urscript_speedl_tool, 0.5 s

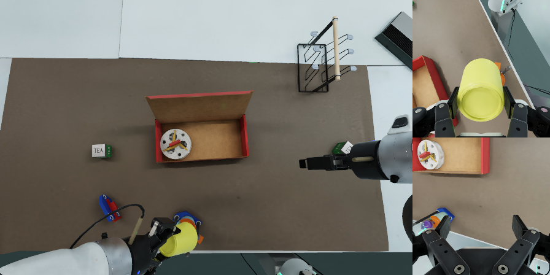R 287 530 13, -36 93 -2, 93 36 6, 88. L -73 546 -181, 46 88 -9, -39 11 -91, 63. Camera 882, 2 99 15, 100 -2 0

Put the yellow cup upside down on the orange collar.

speedl(in_tool([0.000, 0.063, -0.021, -0.42, 0.01, 0.00]), a=5) # right
rq_move(0) # right
speedl(in_tool([0.019, 0.034, 0.054, -0.13, -0.37, 0.12]), a=5) # left
rq_move(190) # left
